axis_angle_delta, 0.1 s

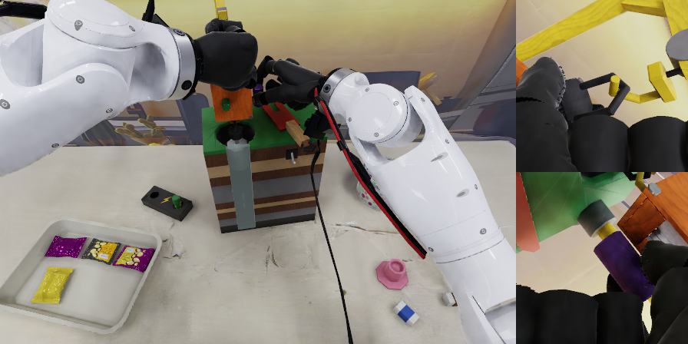R 585 -1 349, 7 93 -37, -100 8 0, 18, tips -28 -131 204, -16 -147 200, -30 -119 117, -5 -123 123, 0 -119 94. L 563 40 433, 88 13 -46, 14 -99 0, 26, tips -6 123 219, 0 152 207, -11 112 130, -3 124 111, 16 121 105. Camera 71 -10 673, 69 2 -72, -2 -100 -4

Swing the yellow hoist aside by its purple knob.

right position: 0.0 0.0 0.0; rotation: -0.59 0.00 -0.81 0.1; gripper: 1.1; thumb: -0.1 0.1 0.0; index: 0.0 -0.1 0.0
left rotation: 0.23 0.97 0.10 0.1; gripper: 0.0; thumb: 0.0 0.0 0.0; index: 0.0 0.0 0.0
